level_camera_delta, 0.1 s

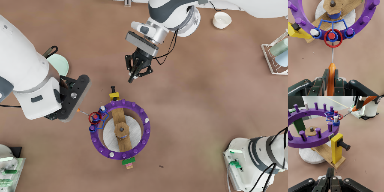R 3 552 305, -41 66 -63, -84 -1 54, 3. L -192 502 163, 7 100 0, -35 2 -94, 16. Camera 706, 10 92 39, 99 -10 0

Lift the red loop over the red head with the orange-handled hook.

R500500500500500500499 L495494499500500499485
